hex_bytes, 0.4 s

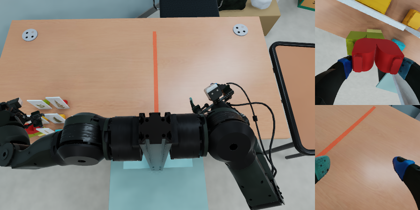R 173 720 333, -42 45 79, 83 -15 53, 92. L -507 803 215, -3 100 1, 92 2 39, 64. Camera 912, 0 93 37, 100 0 0

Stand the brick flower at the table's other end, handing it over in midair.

8008008008008008000007EE7D84DB957892804C0B
